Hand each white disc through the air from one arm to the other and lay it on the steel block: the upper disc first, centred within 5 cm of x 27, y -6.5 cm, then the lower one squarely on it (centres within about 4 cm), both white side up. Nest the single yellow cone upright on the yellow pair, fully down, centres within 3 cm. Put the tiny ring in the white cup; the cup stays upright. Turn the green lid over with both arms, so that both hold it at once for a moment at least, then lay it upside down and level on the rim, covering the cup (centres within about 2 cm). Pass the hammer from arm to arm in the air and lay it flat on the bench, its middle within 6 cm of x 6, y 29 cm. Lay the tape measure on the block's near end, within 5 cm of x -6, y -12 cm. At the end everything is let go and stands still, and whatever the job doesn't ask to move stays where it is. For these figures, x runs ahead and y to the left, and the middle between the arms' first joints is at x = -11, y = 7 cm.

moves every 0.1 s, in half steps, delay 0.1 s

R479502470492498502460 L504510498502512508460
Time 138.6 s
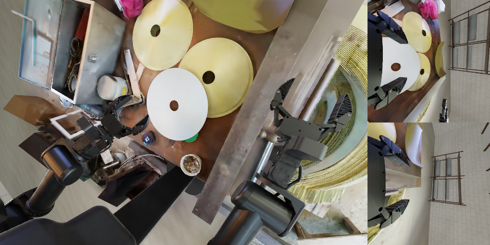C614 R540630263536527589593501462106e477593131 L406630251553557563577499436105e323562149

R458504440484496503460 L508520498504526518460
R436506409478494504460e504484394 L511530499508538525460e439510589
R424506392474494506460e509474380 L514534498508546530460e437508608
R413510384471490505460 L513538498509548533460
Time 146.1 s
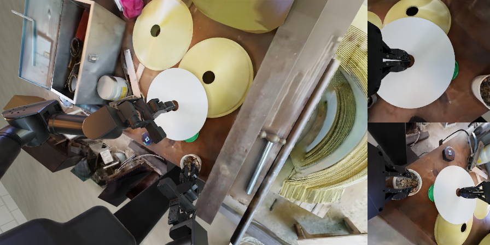C614 R439665179478589540588500548028e495574092 L417672247516598512420520443000e332575229

R519370489 L514504491
R543382497518492487500 L514500489
R566408504534484475500 L512500492
R572456497539478466500 L497502495
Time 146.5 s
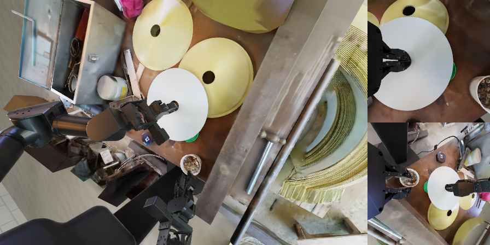C614 R448642180484584551585485551028e503564088 L420673245516598511420520443000e333576228

R567488497541478465500 L481502502
R569510491538476464500 L471502500
R573514491537476462500 L472504498
R575514495539478461500 L475504490
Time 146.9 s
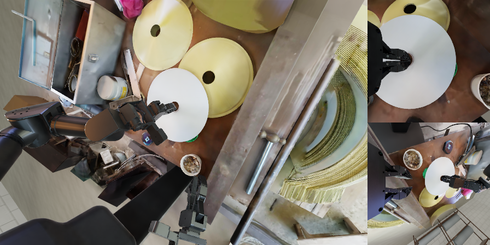C614 R461639182494569572571452552028e515550087 L417673245516598512420520443000e331575228

R574514498541480460500 L472504489
R577514498541478460500 L475502490
R579514502542478462500 L477502493
R582512505541480460500 L486500498
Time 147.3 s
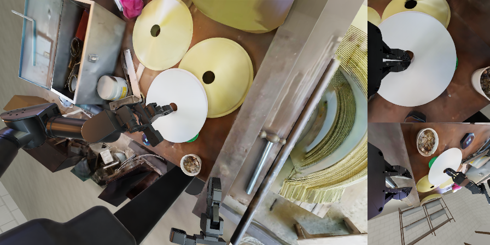C614 R477639184496540592542417538028e518548088 L412674243516598511420520443000e328573227

R582510509543480459500 L493500499
R583510511543480461500
R586510512543480461500
R572508512535486467500
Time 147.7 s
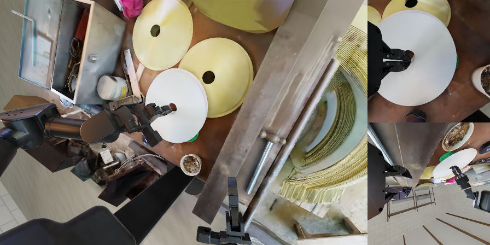C614 R492640185488510599513402512028e516554091 L411674243516598511420520443000e327573227

R560508509527490474500
R532504507514494487500
R516504506502500495500
hold
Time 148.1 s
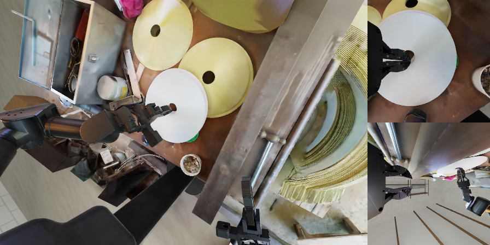C614 R499641187484500599502400501028e514560094 L411674243516598512420520443000e327573227

hold
hold
hold
L508486507502500499531
L518472514502500499531
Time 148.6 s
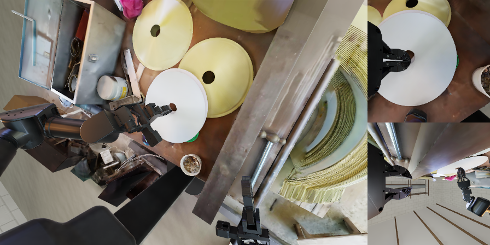C614 R499640187484500599501400501028e514560094 L411673243516598512420520443002e327573226

L525472519515500480525
L526480521528500462510
L505496502529500459500
L508500498530500457500
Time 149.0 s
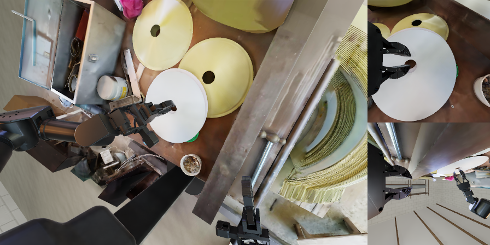C614 R499640187484500599501400501028e514560094 L417668248534590525427543447030e323571224

L507508501525502464500
L505516502518502473500
L509518509509500487500
L513520505
